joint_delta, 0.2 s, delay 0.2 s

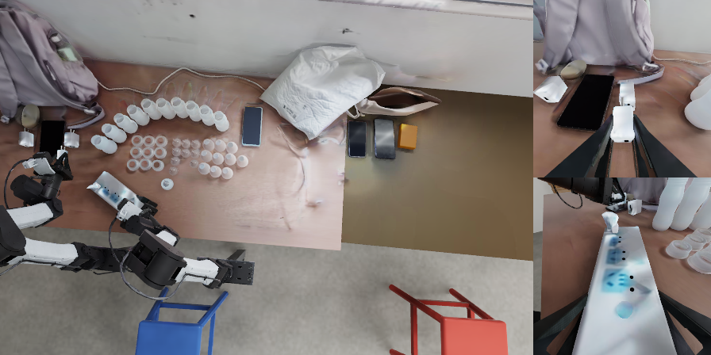R joints 63 112 28 57 4 3, 197 138 23, 45 76 -46, 86 -52 -1, 81. L joints 38 102 24 53 26 10, 352 409 61, 91 15 -38, 17 -98 2, 24. Camera 170 -366 1115, 16 2 -99, 10 -100 0

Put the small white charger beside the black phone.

R500518485484505500478 L510622494618518520476
